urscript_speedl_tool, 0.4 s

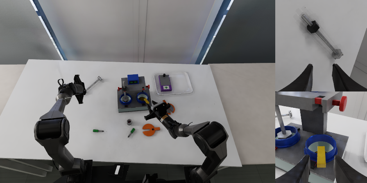R 86 843 462, -49 30 82, 86 1 51, 33. L -324 826 558, -1 81 58, -12 -58 80, 29. Camera 960, 1 84 55, 100 -1 0

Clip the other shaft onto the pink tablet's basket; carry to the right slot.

speedl(in_tool([0.000, 0.000, 0.000, 0.00, 0.00, 0.00]), a=5) # right
rq_move(168) # right
speedl(in_tool([0.061, -0.001, 0.045, 0.25, -0.12, -0.65]), a=5) # left
rq_move(178) # left
